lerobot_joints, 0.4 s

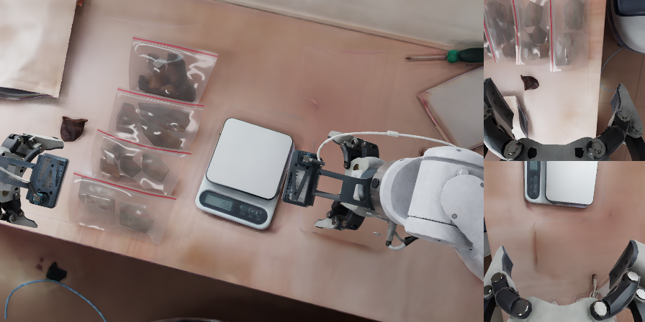R joints -23 -39 13 -113 -30 -29 58, 403 -60 179, 21 50 -84, 97 0 24, 126. L joints 22 6 9 -115 74 -43 6, 303 343 153, 22 -47 -86, -97 0 -25, 124. Camera 131 0 1043, 30 8 -95, 25 -97 0
{"right_j1.pos": -23.5, "right_j2.pos": -39.4, "right_j3.pos": 12.5, "right_j4.pos": -112.6, "right_j5.pos": -29.5, "right_j6.pos": -28.7, "right_j7.pos": 58.1, "right_grip.pos": 100, "left_j1.pos": 21.5, "left_j2.pos": 6.3, "left_j3.pos": 8.7, "left_j4.pos": -115.3, "left_j5.pos": 74.2, "left_j6.pos": -43.0, "left_j7.pos": 5.5, "left_grip.pos": 98}

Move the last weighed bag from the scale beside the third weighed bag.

{"done": true}
